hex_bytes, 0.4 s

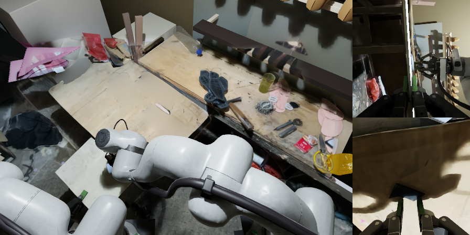R -204 1032 383, 21 95 21, -68 -1 74, 21. L -454 1068 184, 50 -4 87, -3 -100 -3, 4. Camera 1046, -2 88 48, 100 2 0

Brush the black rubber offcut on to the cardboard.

9057EA7F9814894814BE5800800800800800800FFF
